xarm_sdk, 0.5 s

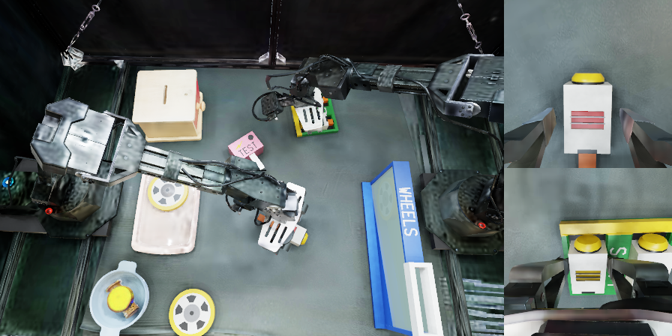R 231 -108 28, 3 -17 -98, 99 14 1, 40. L -65 -53 26, -8 -20 -98, -91 42 -1, 58. Camera -201 28 784, 36 2 -93, 4 -100 -1
right.set_servo_cartesian([230.6, -108.0, 28.0, 179.6, 10.2, 98.1])
right.set_gripper_position(525)
left.set_servo_cartesian([-64.9, -53.0, 26.1, -179.5, -12.3, -114.6])
left.set_gripper_position(769)

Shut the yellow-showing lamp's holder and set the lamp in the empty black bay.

right.set_servo_cartesian([231.2, -105.3, 29.0, 179.8, 9.8, 98.3])
right.set_gripper_position(708)
left.set_servo_cartesian([-64.8, -53.0, 26.2, -179.4, -12.3, -114.6])
left.set_gripper_position(244)
